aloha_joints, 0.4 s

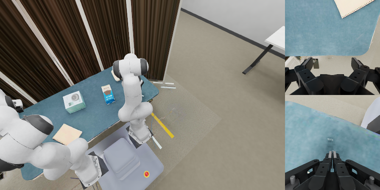R joints -20 14 -14 -147 -27 146 103, 291 -507 36, -34 -15 -93, -38 92 0, 2. L joints 13 -10 7 -129 19 121 54, 456 469 316, -3 27 -96, -100 -1 3, 85. Camera -372 -14 1189, 45 -36 -82, -61 -79 1
[0.224, -0.178, 0.120, -2.256, 0.339, 2.115, 0.941, 1.00, -0.349, 0.243, -0.247, -2.569, -0.473, 2.544, 1.792, 0.02]

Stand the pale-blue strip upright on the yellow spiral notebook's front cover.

[0.224, -0.178, 0.120, -2.256, 0.339, 2.115, 0.941, 1.00, -0.342, 0.091, -0.245, -2.583, -0.450, 2.405, 1.745, 0.00]
